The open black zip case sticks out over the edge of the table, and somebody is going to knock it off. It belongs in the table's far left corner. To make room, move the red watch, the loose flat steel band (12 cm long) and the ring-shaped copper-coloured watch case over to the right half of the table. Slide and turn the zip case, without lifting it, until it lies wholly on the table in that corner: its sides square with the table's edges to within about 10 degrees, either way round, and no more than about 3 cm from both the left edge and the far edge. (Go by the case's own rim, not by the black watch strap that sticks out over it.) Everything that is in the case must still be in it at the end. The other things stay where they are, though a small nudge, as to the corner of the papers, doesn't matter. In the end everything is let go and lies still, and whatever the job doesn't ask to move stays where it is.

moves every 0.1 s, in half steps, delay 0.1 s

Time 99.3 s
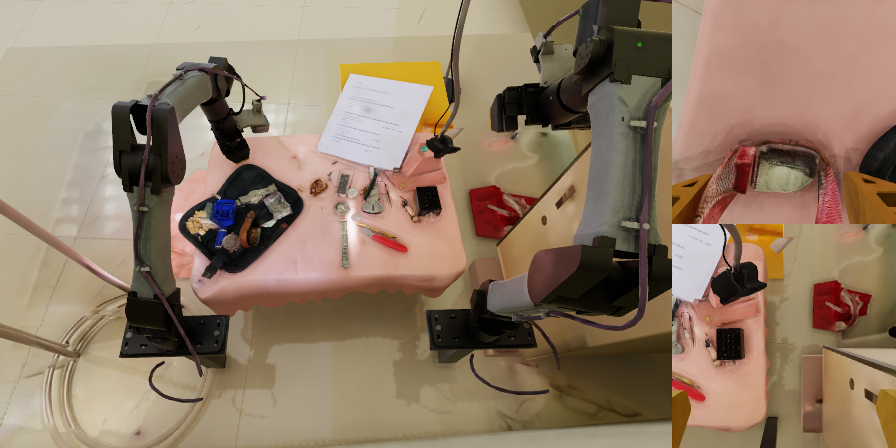C563 R574632368499589545600499503093 L429706413510599504542499409058

L500496500500500500492
L500496500500500500495
L500496500500500500495
L500496502500498500506
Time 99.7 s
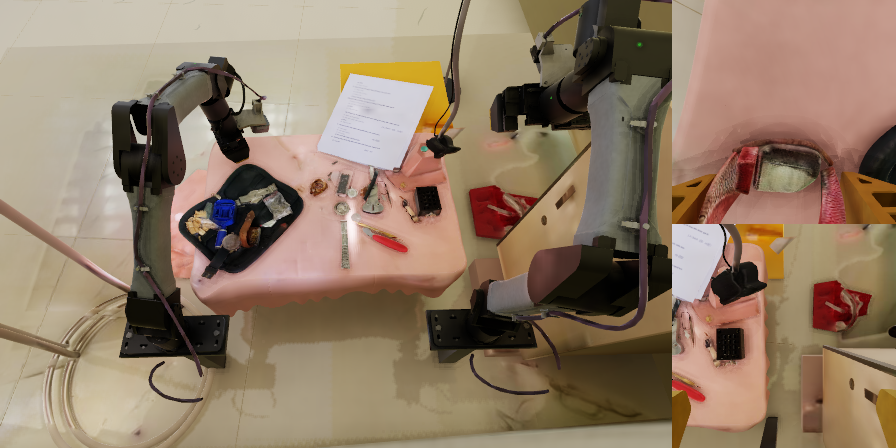C563 R574632368499589545600499503093 L429706413510599504542499409056

L500496500
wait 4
L500476498
L499456494
L507424486
L517398476
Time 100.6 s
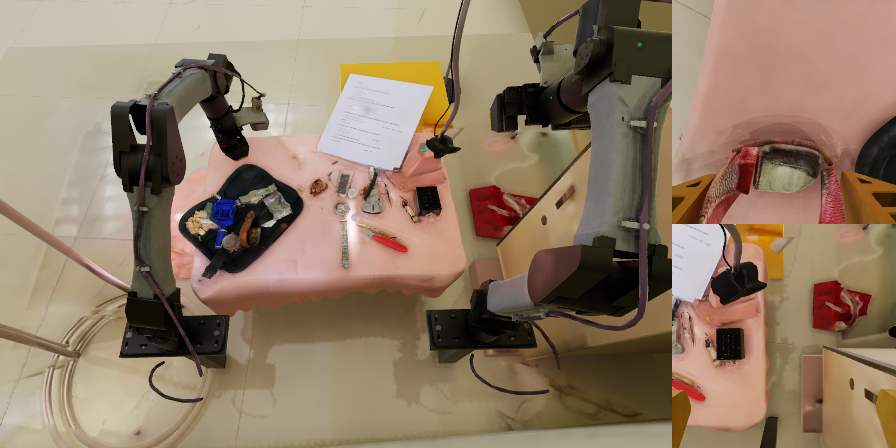C563 R574632368499589545600499503093 L429704413510599504542499409056

L555402444500490500500
L587410416504482501500
L612430392504474501500
L620452388506470501500
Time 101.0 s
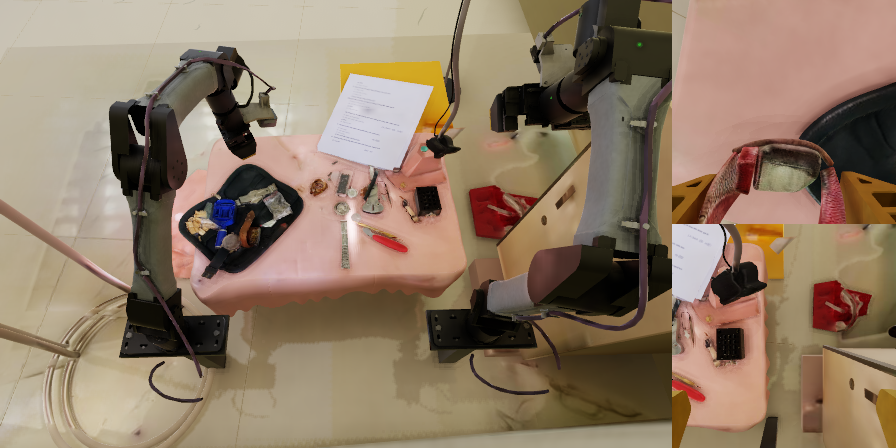C563 R574632368499589545600499503093 L436696407510599501544496410056

L615474403511464502500
L607484414513460501500
L606484418515458503500
L609480421518458500500
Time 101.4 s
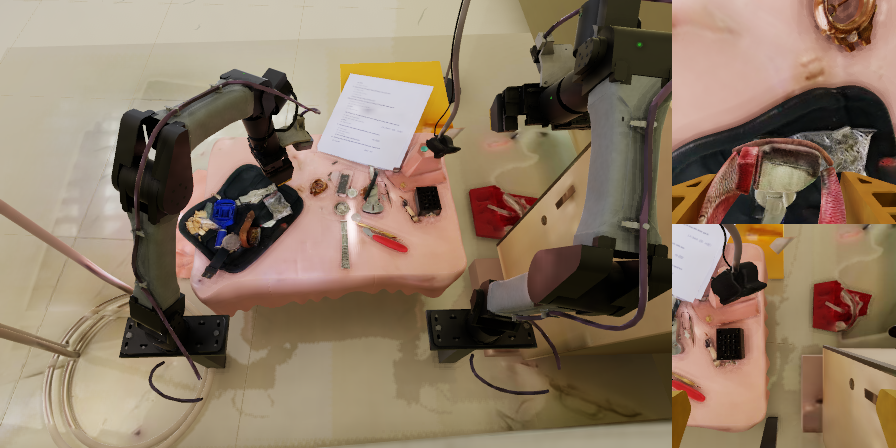C563 R574632368499589545600499503093 L460693383508600497553493415056

L609478419518456500500
L609478419518456498500
L609480419516456498500
L606480418516456498500
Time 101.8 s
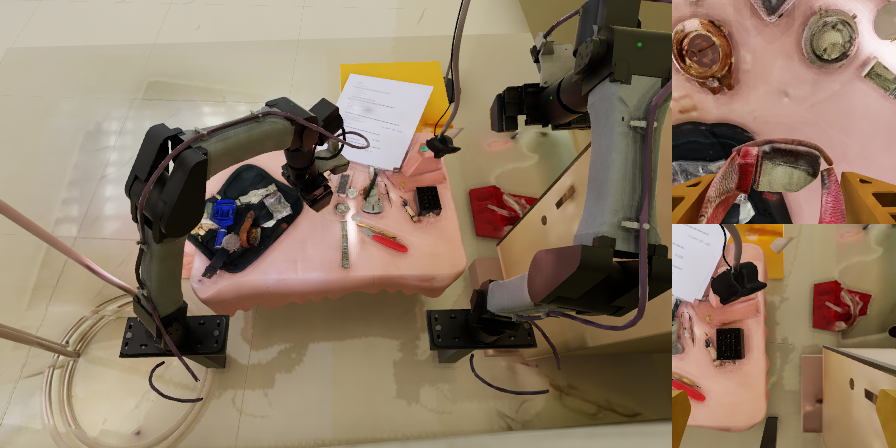C563 R574632368499589545600499503093 L480693366506600499563496423056

L608482417516454498500
L613482422518454496500
L603498439516460496500
L582524446511466502500
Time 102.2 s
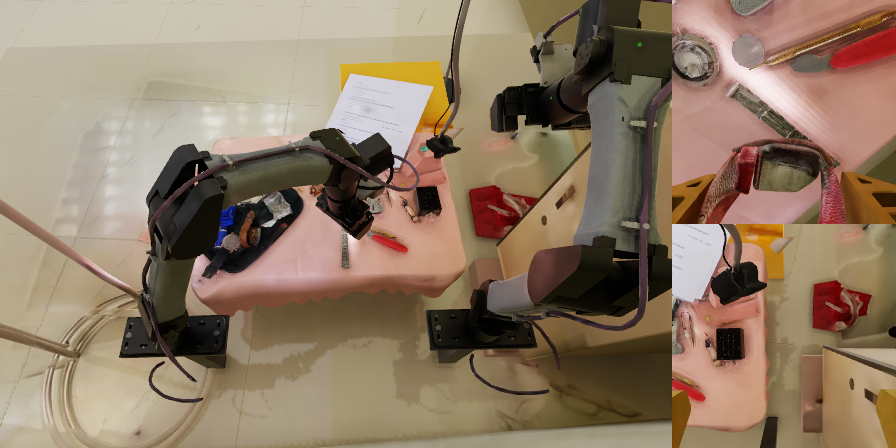C563 R574632368499589545600499503093 L500690348508600504573496432056

L557546462507472504500
L547550473509478504500
L533544492511484502500
L528538506514488497500
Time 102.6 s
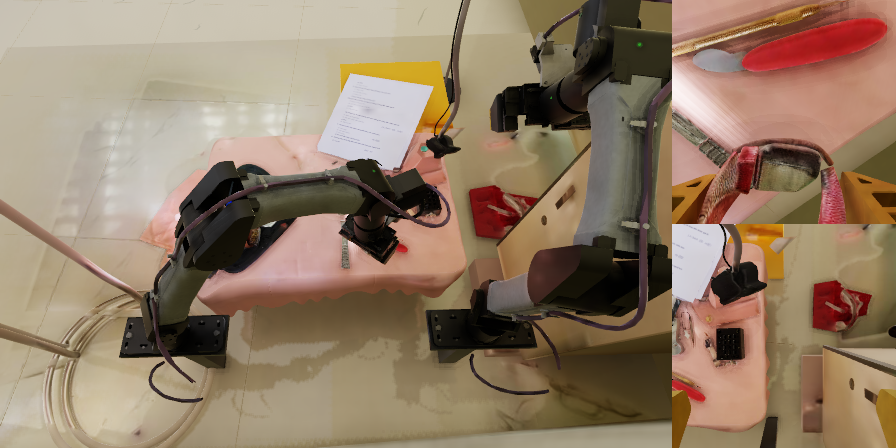C563 R574632368499589545600499503093 L509696338505600503579498439056

L521530518515492494500
L514528525515492494500
L507530521514494497500
L500536518510496500500
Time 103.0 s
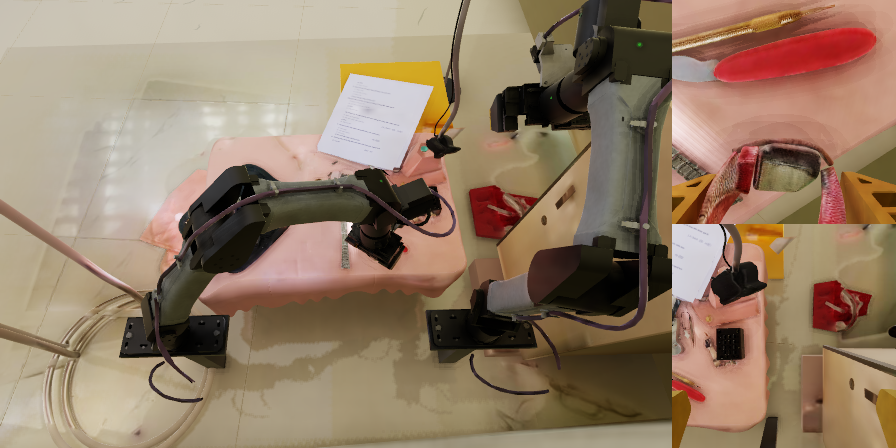C563 R574632368499589545600499503093 L513700337506600504581497441056

L495534515511498502500
L495528515511498502500
L495520515511498502500
L495518515511498502500
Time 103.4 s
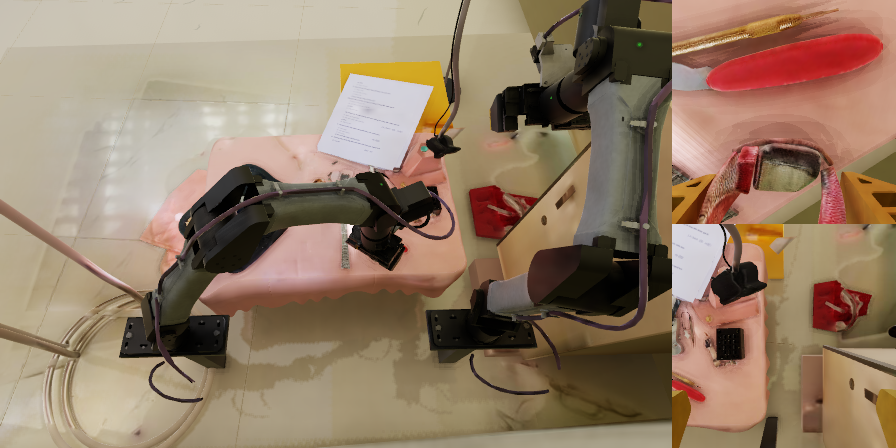C563 R574632368499589545600499503093 L513703337506600504581497442056

L493518514511498502500
L493518514511498502500
L494514512509498502500
L500504510506498501500
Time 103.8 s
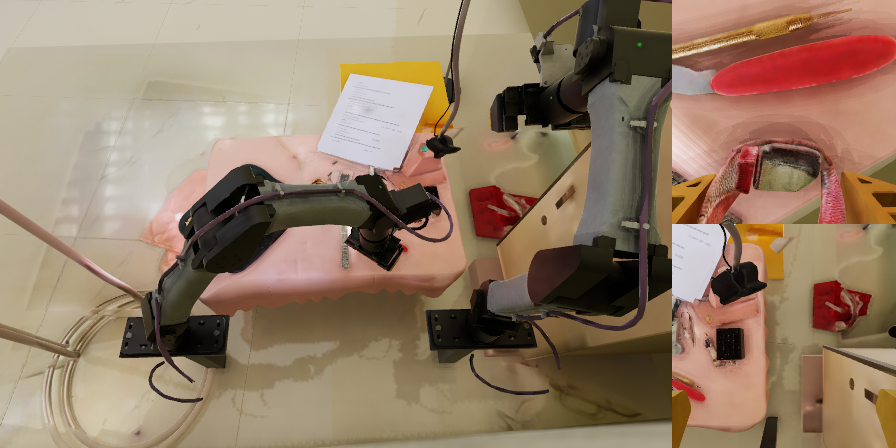C563 R574632368499589545600499503093 L513704338506600506581499442056

L502500508
hold
hold
hold
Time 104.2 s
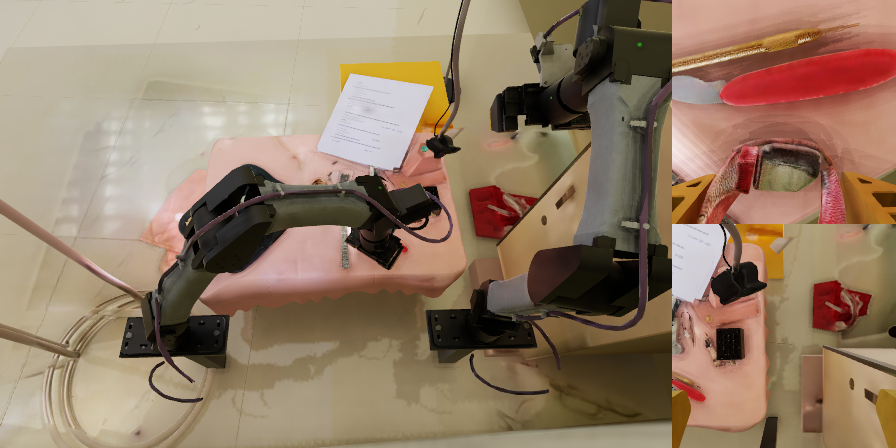C563 R574632368499589545600499503093 L513705339506599509582501442056

hold
L500502498498500500524
L500502498498500500524
L500500498498500500514
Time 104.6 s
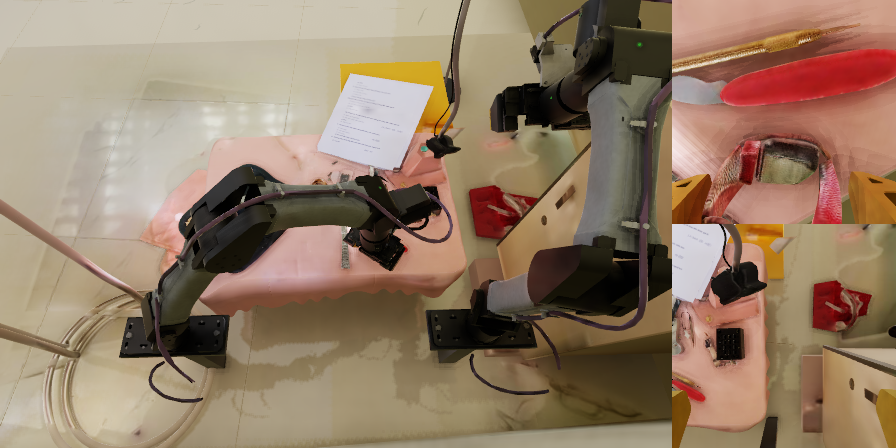C563 R574632368499589545600499503093 L513705339506599509582501442072

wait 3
L497470497
L494440491
L491408490
L493378489
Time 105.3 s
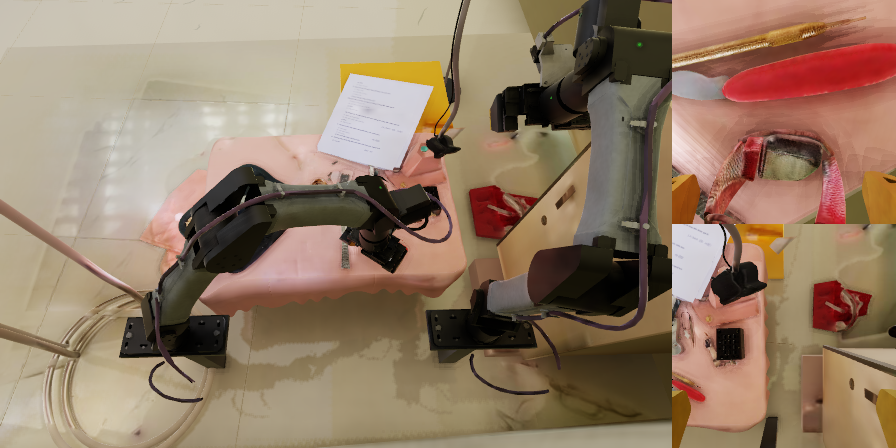C563 R574632368499589545600499503093 L512705339504600509582501443079

L479384515504504491495
L462398540509508488495
L446418558511510485500
L435446575511512487493
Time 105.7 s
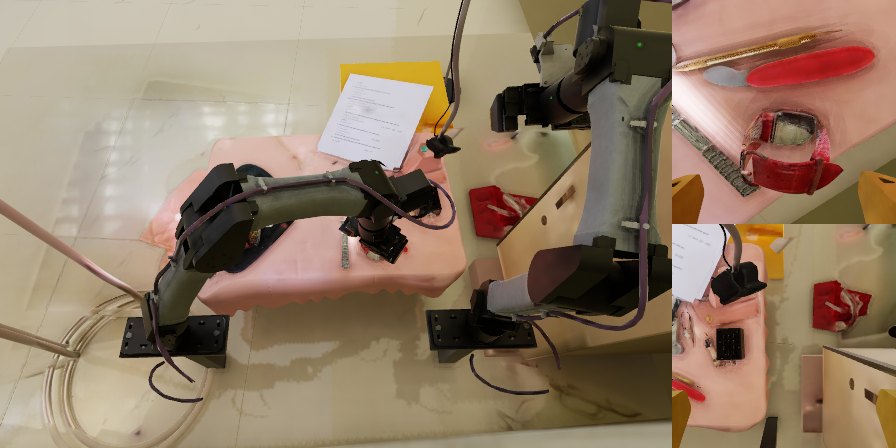C563 R574632368499589545600499503093 L510693341506599510581501442075

L441464581515514486495
L453468583516518482500
L472462566518518479500
L477456567519520477495
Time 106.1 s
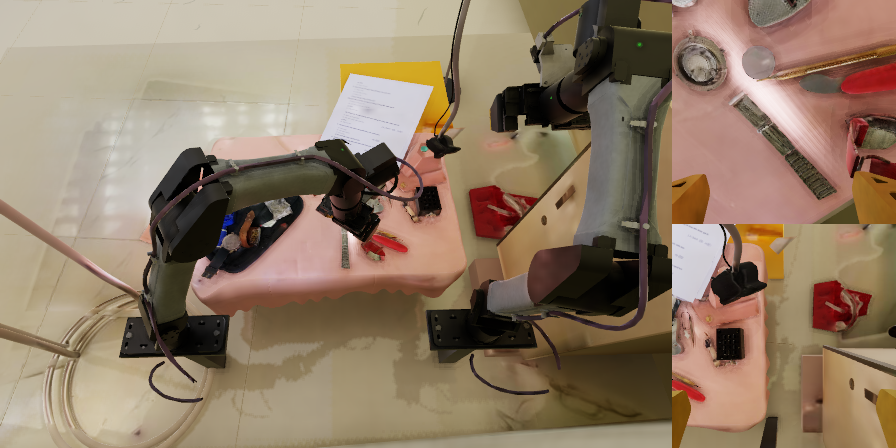C563 R574632368499589545600499503093 L498693352507599512580502441069

L475454571521520477495
L469456579521520477494
L477458569519518477500
L479460569519520477492
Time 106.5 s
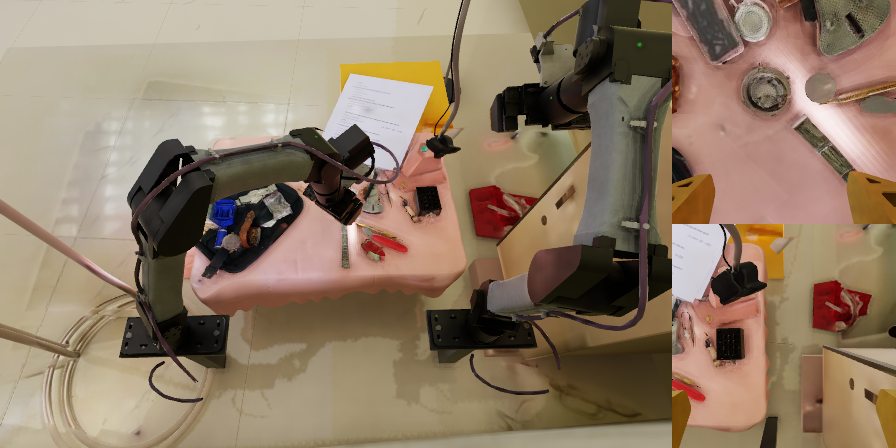C563 R574632368499589545600499503093 L491693363512598517578502437063

L479460569521522477493
L474460576521522475500
L480456566521518477500
L487470558520518479500
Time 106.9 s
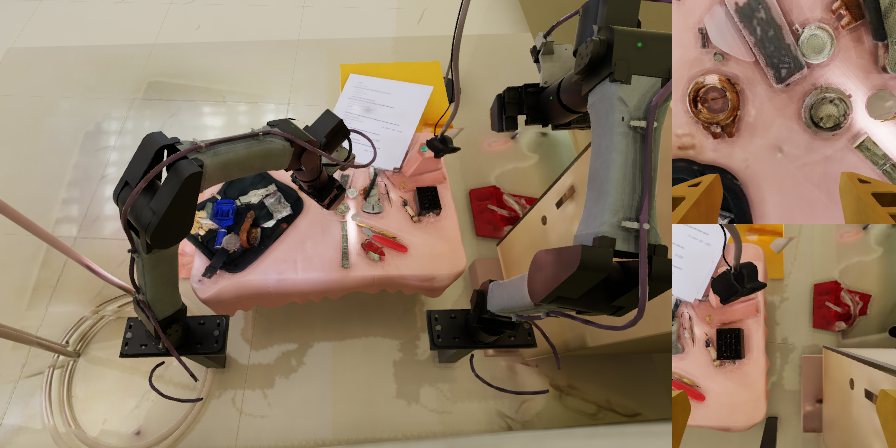C563 R574632368499589545600499503093 L484695373517596521575501434055

L498482544518518479500
L500490537514516482500
L503486532512512483500
L507490529513510485500
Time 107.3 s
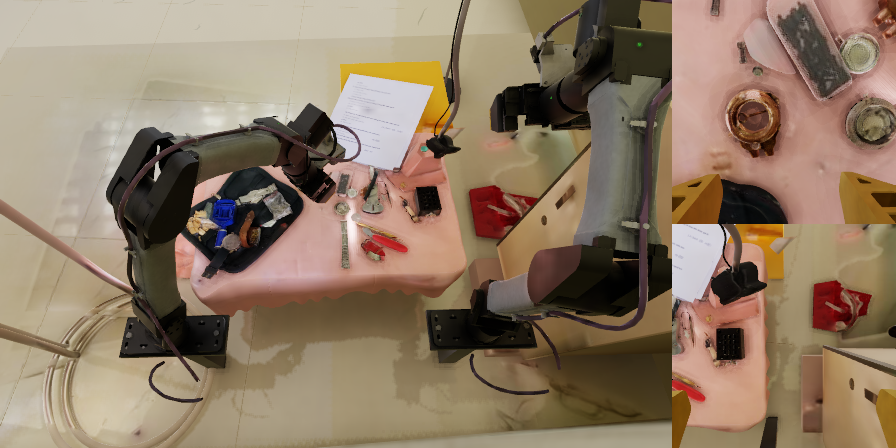C563 R574632368499589545600499503093 L480697379522595523572501431055

L509498521509508488500
L508504517508508490500
L508504517506508490500
L506508515504506491500
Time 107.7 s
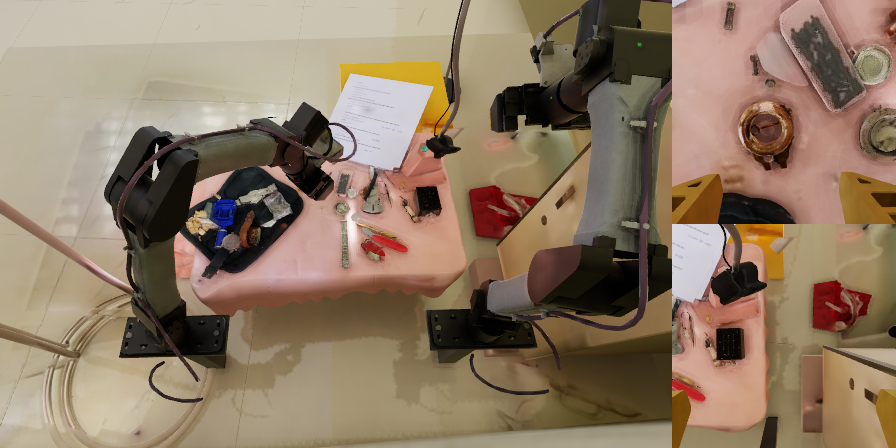C563 R574632368499589545600499503093 L480698381524593526571501430055

L503514512502506491500
L502514510503506493500
L503512512504506493500
L507506511504506493500
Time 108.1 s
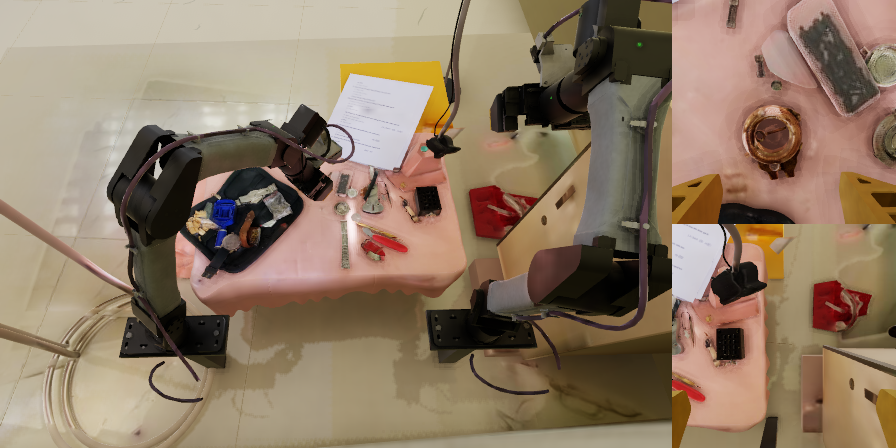C563 R574632368499589545600499503093 L480700382525593526571501430055

L506500509504506493500
L506496509504506493500
L506496509503506493500
L506496507503504493500
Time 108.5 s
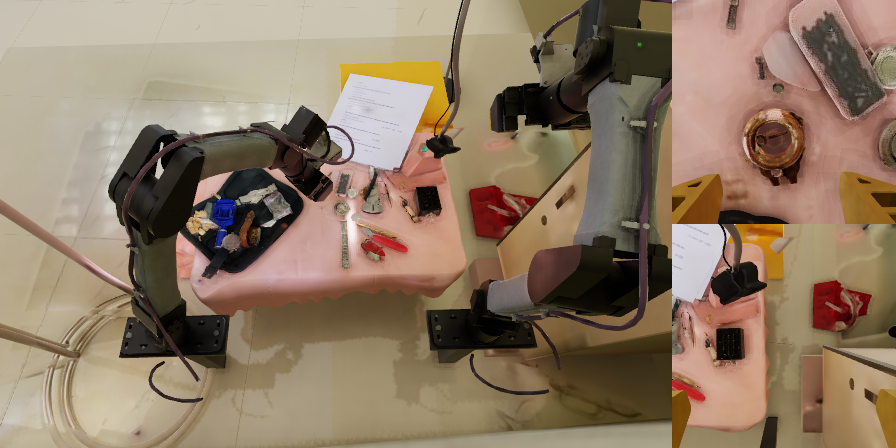C563 R574632368499589545600499503093 L480701383525593526571501429055

L506496507503504493500
L505496505503504493500
L505496503501504496500
L504496501
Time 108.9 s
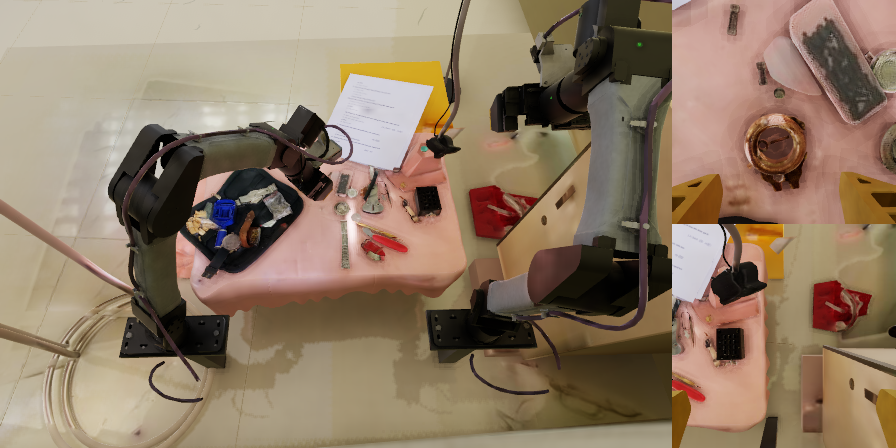C563 R574632368499589545600499503093 L480701383527593527570500428055

L502494501
L502494501
L500496502
L500496502
